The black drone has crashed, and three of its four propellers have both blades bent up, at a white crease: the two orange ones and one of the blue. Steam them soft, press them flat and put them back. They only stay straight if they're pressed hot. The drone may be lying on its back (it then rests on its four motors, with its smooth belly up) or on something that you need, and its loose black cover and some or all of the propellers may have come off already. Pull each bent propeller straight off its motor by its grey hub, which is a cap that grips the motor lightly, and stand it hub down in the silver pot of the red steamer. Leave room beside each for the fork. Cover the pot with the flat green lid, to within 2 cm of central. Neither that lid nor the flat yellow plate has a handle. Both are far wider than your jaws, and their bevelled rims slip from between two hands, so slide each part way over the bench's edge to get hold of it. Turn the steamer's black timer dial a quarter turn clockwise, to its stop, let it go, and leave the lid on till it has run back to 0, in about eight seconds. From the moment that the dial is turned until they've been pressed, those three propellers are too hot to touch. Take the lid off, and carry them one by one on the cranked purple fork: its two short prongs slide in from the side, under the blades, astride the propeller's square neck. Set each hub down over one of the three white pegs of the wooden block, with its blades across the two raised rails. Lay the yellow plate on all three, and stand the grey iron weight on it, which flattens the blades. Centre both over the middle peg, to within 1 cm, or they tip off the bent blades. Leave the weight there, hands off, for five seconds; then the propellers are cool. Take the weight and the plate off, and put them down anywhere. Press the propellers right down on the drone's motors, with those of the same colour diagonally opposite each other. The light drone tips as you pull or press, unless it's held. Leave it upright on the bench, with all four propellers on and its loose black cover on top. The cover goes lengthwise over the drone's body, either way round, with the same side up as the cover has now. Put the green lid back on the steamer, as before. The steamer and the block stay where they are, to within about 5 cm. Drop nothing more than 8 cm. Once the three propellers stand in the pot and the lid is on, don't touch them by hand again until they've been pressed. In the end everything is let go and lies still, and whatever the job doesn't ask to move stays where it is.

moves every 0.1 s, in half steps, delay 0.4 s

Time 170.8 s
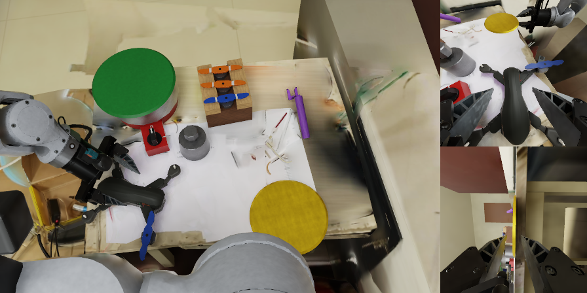C564 R518718293509500600500600500025e514644205 L437706325556581483470500404073e365591307

R511432522489498478500
R529424567479492461500
R538432590469490445500e552436475
R540430603472484441500e568446493
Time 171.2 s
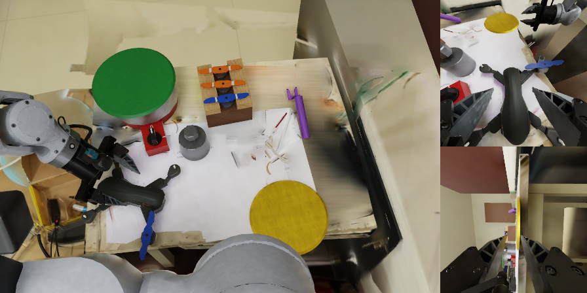C564 R518712290509503600505600497025e517637201 L437706325556581483470500404073e365591307

R540432603472480443500
R538434604472474443500
R533432606474472442500
R531432607474468444500
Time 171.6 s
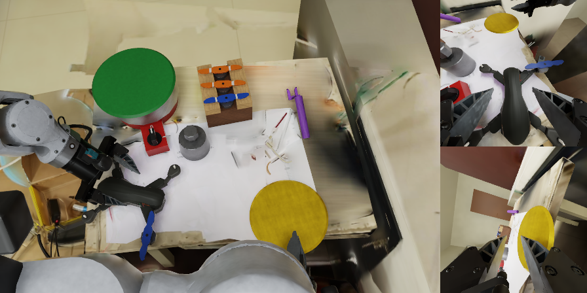C564 R524702304507520598536591479025e526627197 L437706325556581483470500404073e365591307

R531432611473464446500
R520436612473460446500
R510442611475458446500e586476607
R486458601479452451500e574476618
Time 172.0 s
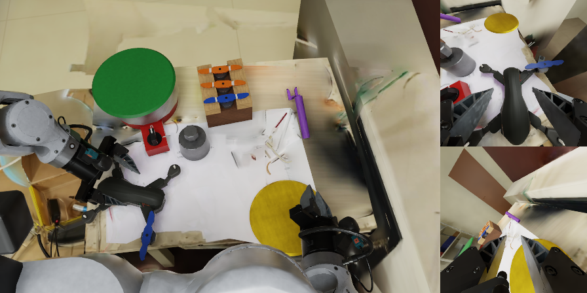C564 R533692324503541591572562470025e545619206 L437706325556581483470500404073e365591307

R467472588480450455500
R446490579478448456500
R434496579480446457500
R428500579482442459505
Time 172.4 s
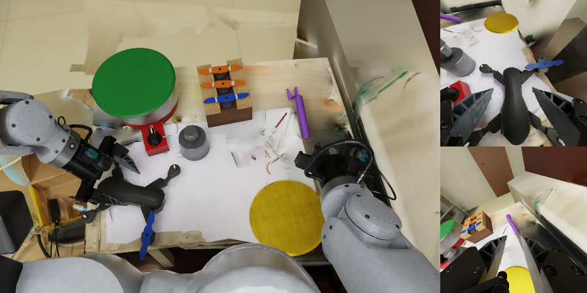C564 R535684343496560580595526485025e562612226 L437706325556581483470500404073e365591307

R430500577482438459505
R433498575483434463500
R431502573483430465500
R434510567482432469500
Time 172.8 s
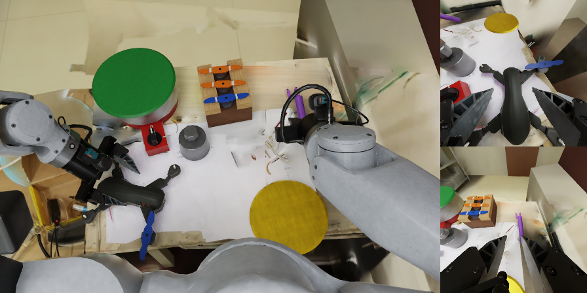C564 R524686356489575565598499518027e568600257 L437706325556581483470500404073e365591307

R434512565484434471500e406462622
R434512565486434474500
R432512565485434476500
R430512569486432482500
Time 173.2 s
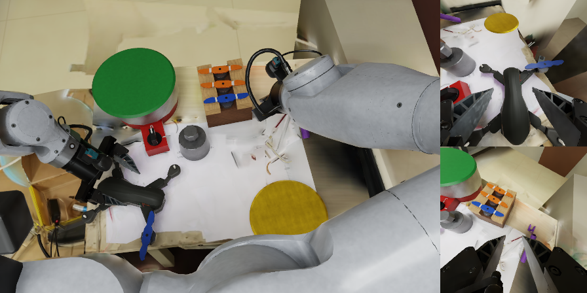C564 R511686370480586547578485561030e558580291 L437706325556581483470500404073e365591307

R425510572489430490500
R455508546495458495500
R483506518499488496500
R498504500
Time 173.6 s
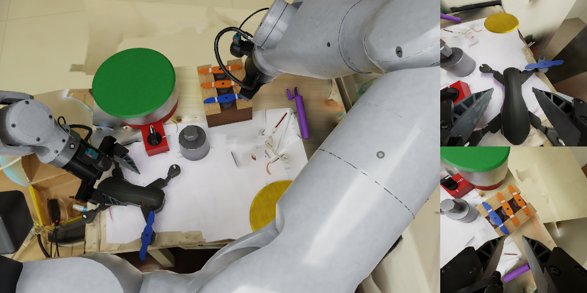C564 R498689382475593526539485591030e540577310 L437706325556581483470500404073e365591307

hold
hold
hold
R475504523494472499500
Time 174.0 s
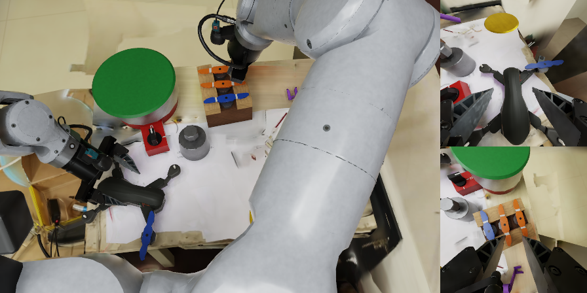C564 R493690388474595519522486597030e527581319 L437706325556581483470500404073e365591307

R453508544490444497500
R455516546495456495500
R468526528498478498500
R484520510498492500500
R493508503
hold
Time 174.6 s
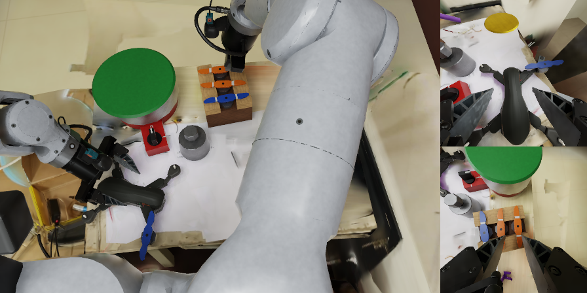C564 R487690394472596508496491600030e519588323 L437706325556581483470500404073e365591307

hold
hold
hold
hold
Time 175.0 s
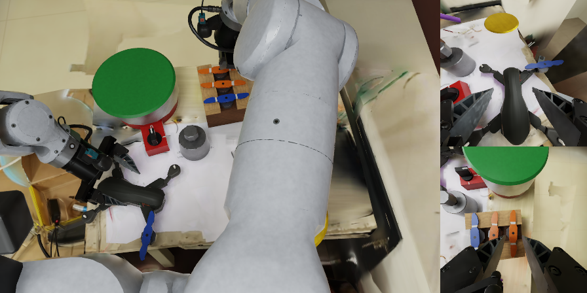C564 R485693395472596506493492599030e513594324 L437706325556581483470500404073e365592307

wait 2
R498508500 L500506500
R496518499502498500500 L498512500
R494528497 L498526500
R496532497 L498536500
R498526498 L500540498
R498520500 L500538498
R500510502500498500477 L500528500
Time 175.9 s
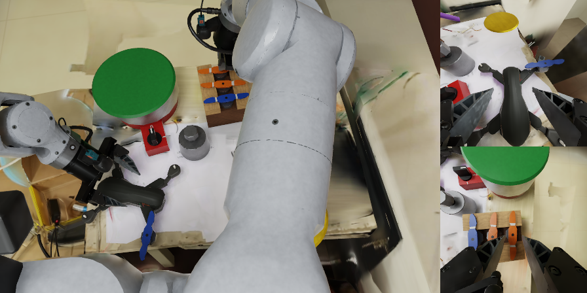C564 R484695395471596506492491599030e513596324 L437708325556581483471500404073e365593307

R500504500500498500477 L500520500
R500500500500500500487 L500510502500500500468
R500500500500500500491 L500504500500500500468
R500500500500500500491 L500500502500500500479
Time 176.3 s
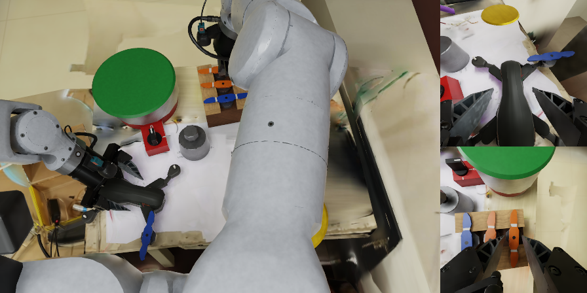C564 R484699395471596506492491599020e511599324 L437715324556581483471500404073e367598308

R500500500500500500491 L500500500500500500486
L500500500500500500486
L500500500500500500486
hold
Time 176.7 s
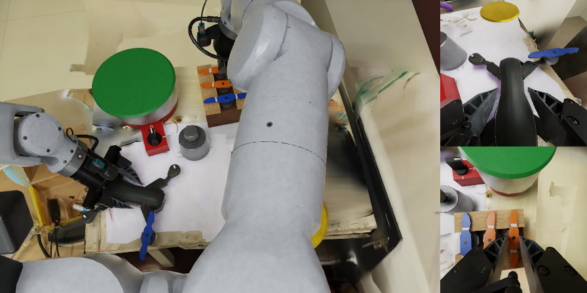C564 R484699395471596506492491599017e511600324 L437716324556581483471500404056e368599308

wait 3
R500494500
R500488500
R500472500
R500462500
R499448496500502500490
R495440489502504500490
R481442451503516505490
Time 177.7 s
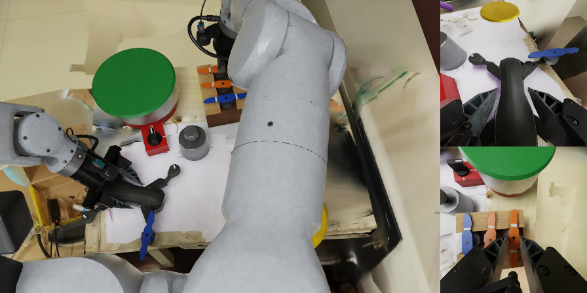C564 R484697394471596506491492599017e512597324 L437716324556581483471500404056e368599308

R468446413505528507490
R460462387503530510490
R458474387502530512490
R458498387502530512490e581490457
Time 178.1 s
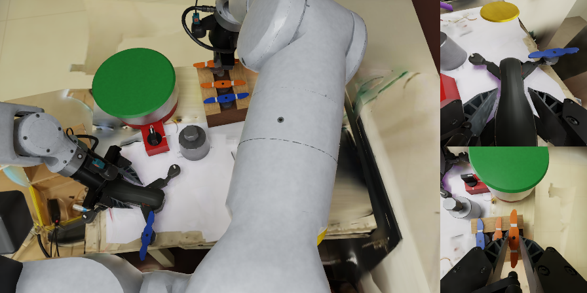C564 R481688391471595509497490599017e518585322 L437716324556581483471500404056e368599308

R456512387502530512490e576516462
R456532387500530514490
R458546387498528514490
R461564391498524514490
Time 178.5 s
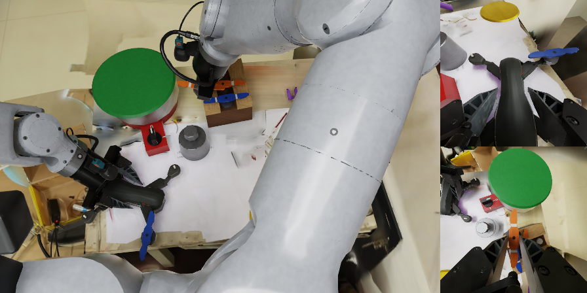C564 R473684369468593519520487597017e532574315 L437716324556581483471500404056e368599308

R460574395498522514490
R474576415497518510490
R480570439495510505490
R490546468
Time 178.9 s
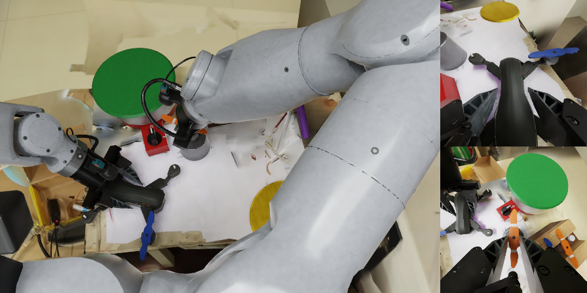C564 R464692350464589528541488590017e540581312 L437716324556581483471500404056e368599308

R496526487e500528502
R500510500e505516497
R504506501
R504502503
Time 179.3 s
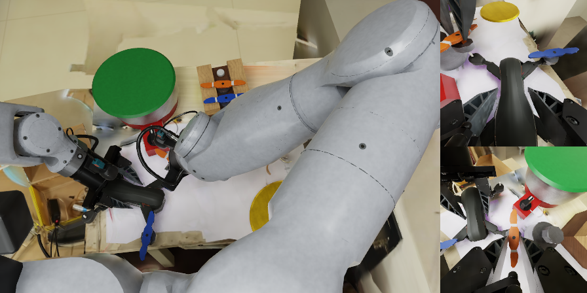C564 R460705337462588530549492587017e540591314 L437716324556581483471500404056e368599308

R504500503
hold
hold
hold
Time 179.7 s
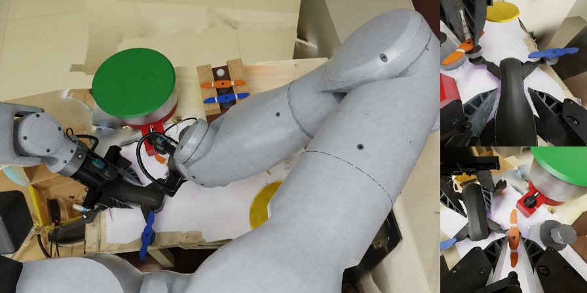C564 R460706337462588530549492587017e539594314 L437716324556581483471500404056e368599308

hold
R498502502500502498490
R494504501
R492508499
R496512499
R496510501
R492506501
R490502503498500498490
R492502503499502496490
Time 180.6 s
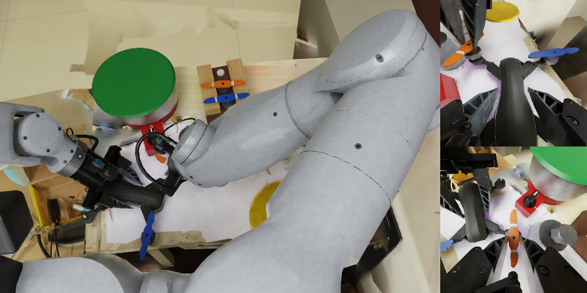C564 R459707338463588530550491586017e538595314 L437716324556581483471500404056e368599308

R492502503495500491490
R492502501492498487490
R493502503492498483490
R493502503492498483490
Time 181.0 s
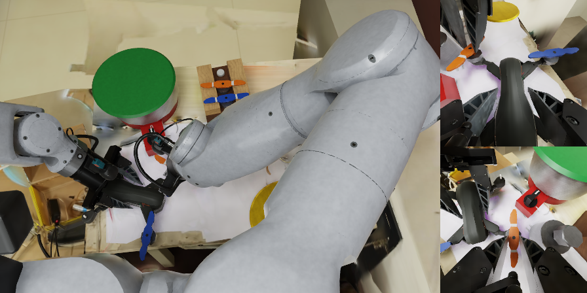C564 R459708338465589530551491586017e536595316 L437716324556581483471500404056e368599308

R494504501492498487490
R494504501493500489490
R496506501497500493490
R496508499
